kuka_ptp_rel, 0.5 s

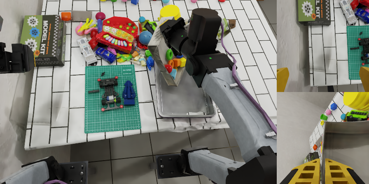R joints 6 76 59 -8 -11 61, 418 -155 261, 87 28 -41, -23 -51 -83, 2. L joints 13 76 97 -83 5 11, 274 275 305, 47 1 -88, 1 -100 -1, 93. Camera 11 -1 695, 39 -10 -92, -8 -99 8

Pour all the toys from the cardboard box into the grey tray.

R: PTP_REL {A1 -4.22, A2 -3.54, A3 -11.36, A4 18.86, A5 9.27, A6 14.66}
R: GRIP(1.2)
